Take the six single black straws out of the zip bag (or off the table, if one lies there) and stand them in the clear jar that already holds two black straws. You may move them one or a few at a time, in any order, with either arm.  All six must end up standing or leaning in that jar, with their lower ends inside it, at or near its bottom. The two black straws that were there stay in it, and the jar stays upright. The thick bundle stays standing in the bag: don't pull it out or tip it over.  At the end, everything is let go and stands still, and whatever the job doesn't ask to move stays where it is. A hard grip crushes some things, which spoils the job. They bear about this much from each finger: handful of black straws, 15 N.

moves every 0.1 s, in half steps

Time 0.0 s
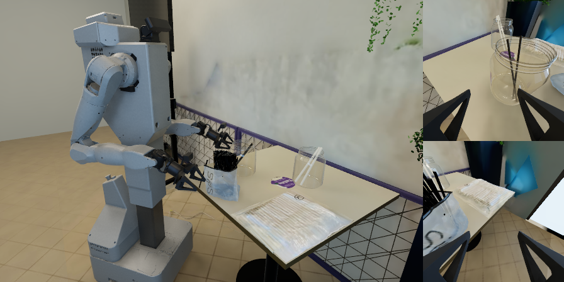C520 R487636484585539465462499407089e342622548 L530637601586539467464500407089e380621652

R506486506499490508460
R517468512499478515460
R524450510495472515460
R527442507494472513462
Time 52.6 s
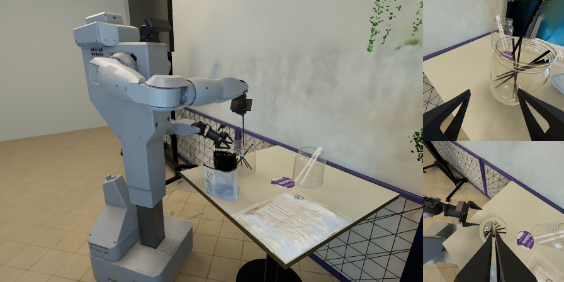C520 R541584574522569569596498472005e457543456 L530637601586539467464500407089e380621652

R502546513
R498554512e499550515
R504558514e499560516
R505570517
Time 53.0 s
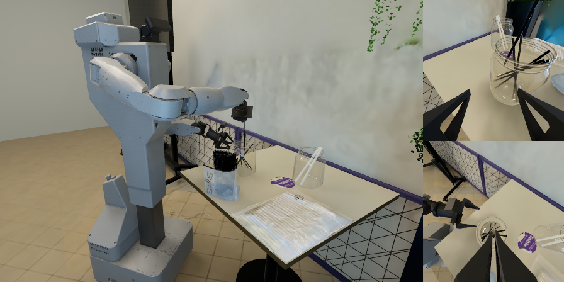C520 R542595577522569569596498471005e457551459 L530637601586539467464500407089e380621652

R495558513
R497552514
R506556513e497550520
R510564514e496560524
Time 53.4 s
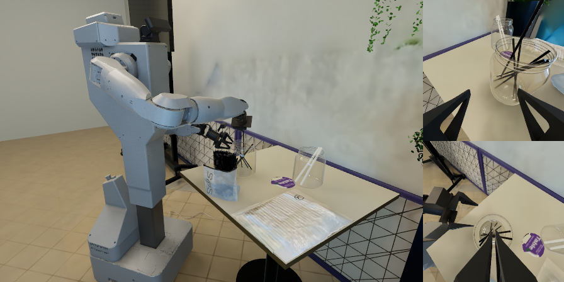C520 R544606579522570568596497471005e457558462 L530637601586539467464500407089e380621652

R497550514
R491560514
R502558511
R507538509e498534518
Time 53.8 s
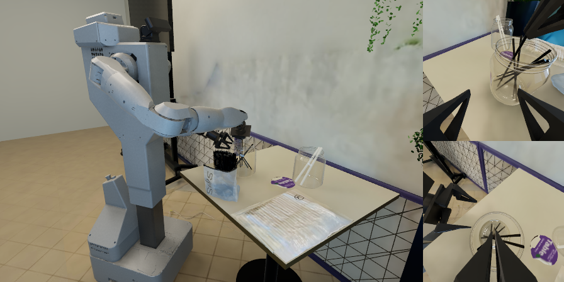C520 R543619581521570568596499472005e457566466 L530637601586539467464500407089e380621652

R502518507e495530513
R501510504
R497514503501498503514
R499512502499498502514
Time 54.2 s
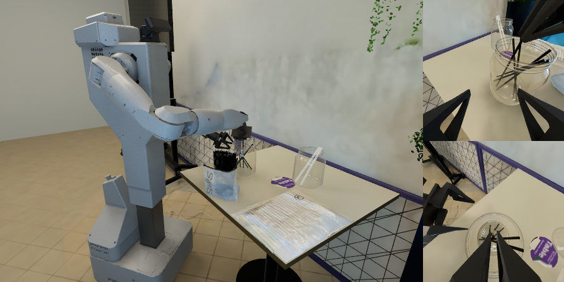C520 R543621582521570569596499472014e456569467 L530637601586539467464500407089e380621652

R499482496500500500509
R498458493e493494489
R495446490e493490485
R499444485
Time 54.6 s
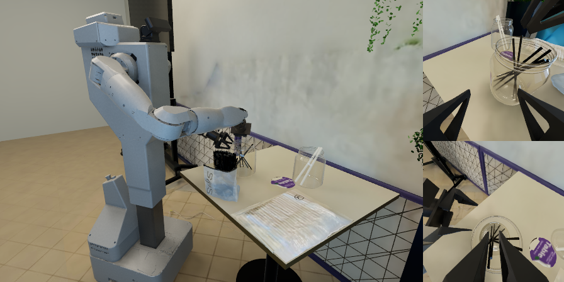C520 R542615582520569569596500473018e456569467 L530637601586539467464500407089e380621652

R499468485
R499486491
R498496499
R498496499
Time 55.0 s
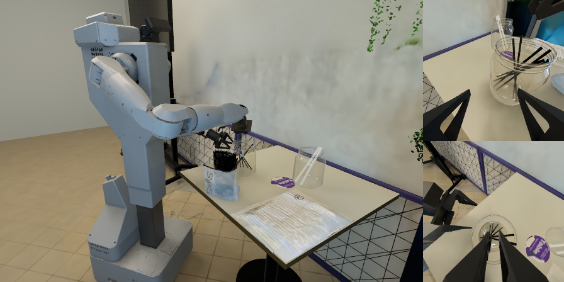C520 R543612581521569569596498472018e455567465 L530637601586539467464500407089e380621652

R498496499
R498496499
R496496501
R498496499
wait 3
R491498471499504502500
R482500441497508503500
R487502445497506503500
R491500442497508501500
